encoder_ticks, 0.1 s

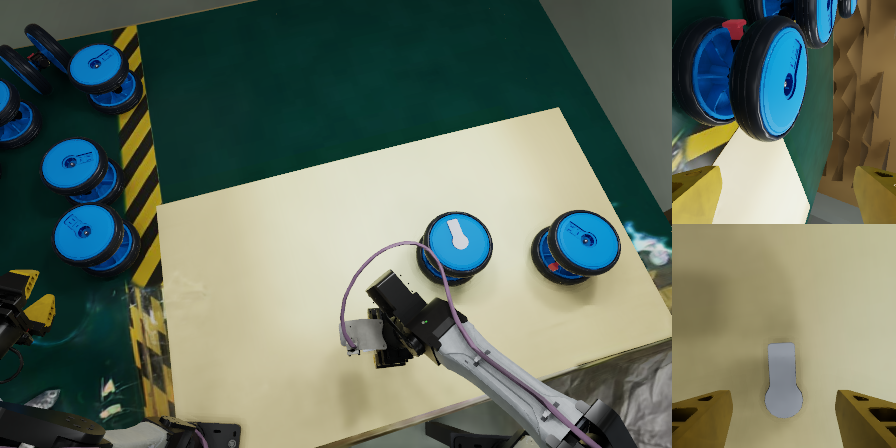R joints 44 95 63 -47 -16 -54, 203 -49 75, -6 33 -94, 99 17 0, 53. L joints 70 95 66 -40 62 -24, 254 574 175, 89 -16 -43, 43 -6 90, 68. Camera 109 26 956, 35 2 -93, 5 -100 0
2549,3125,2767,1512,1867,1435,53,2839,3123,2793,1587,2759,1773,68

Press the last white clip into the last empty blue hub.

2540,3167,2708,1598,1860,1416,54,2839,3123,2793,1587,2759,1773,69
